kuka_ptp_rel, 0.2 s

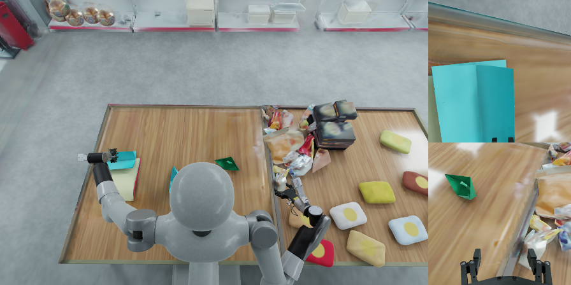R joints -42 17 60 -119 10 27 71, 253 -432 225, 74 31 -59, 39 -92 0, 69. L joints -38 43 4 -37 -123 28 50, 532 581 99, 50 3 -87, 87 4 50, 16. Camera -138 -32 1418, 50 -2 -87, -2 -100 1

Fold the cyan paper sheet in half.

L: PTP_REL {A1 -0.01, A2 -0.09, A3 0.14, A4 0.20, A5 0.09, A6 0.06, A7 0.05}
L: GRIP(16.5)
